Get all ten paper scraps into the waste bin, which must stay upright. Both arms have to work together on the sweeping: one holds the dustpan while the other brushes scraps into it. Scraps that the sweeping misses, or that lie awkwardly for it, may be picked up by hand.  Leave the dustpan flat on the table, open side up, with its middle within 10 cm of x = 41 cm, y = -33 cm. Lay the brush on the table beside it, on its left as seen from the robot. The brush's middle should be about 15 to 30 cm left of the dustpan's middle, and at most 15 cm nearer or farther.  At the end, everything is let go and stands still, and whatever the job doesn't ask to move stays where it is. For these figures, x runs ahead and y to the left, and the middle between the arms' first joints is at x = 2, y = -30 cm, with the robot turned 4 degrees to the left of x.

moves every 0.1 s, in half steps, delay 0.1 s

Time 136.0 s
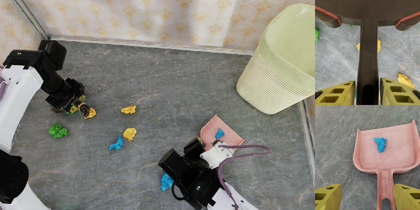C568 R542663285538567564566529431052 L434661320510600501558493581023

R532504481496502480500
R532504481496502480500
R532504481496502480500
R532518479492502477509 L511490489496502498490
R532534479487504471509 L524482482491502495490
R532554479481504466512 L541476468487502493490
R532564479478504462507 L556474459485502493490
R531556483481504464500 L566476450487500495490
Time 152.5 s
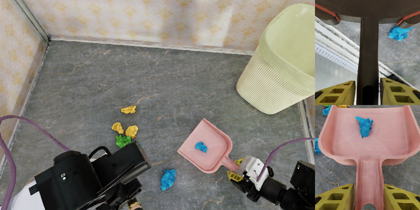C568 R559658267439561550560495580025 L484639249520597488581491558023

R488548367478434502490 L435514518518564498490
R482544391480436496490 L435514518518566498490
R479538420481438490490 L437512518518566496490
R482548453478446480490 L437512518518566496490
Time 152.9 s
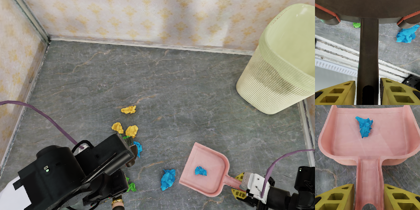C568 R560665257431567529536497593025 L475641253517598490593487534023

R487564473474458474490 L440512520518566498490
R492570475476474480490 L439514518518568498490
R502566478481488486490 L442514519516568499490
R504548474481498494490 L439516518516568499490
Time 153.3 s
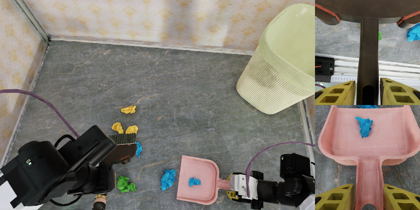C568 R559671259435574515517495598025 L466643256515599492599485506023

R498540462478502498490 L441514517516568497490
R494532452474502500490 L441514517516568497490
R491528449472502503490 L443514517516570497490
R491526449470502503490 L443514517516570497490
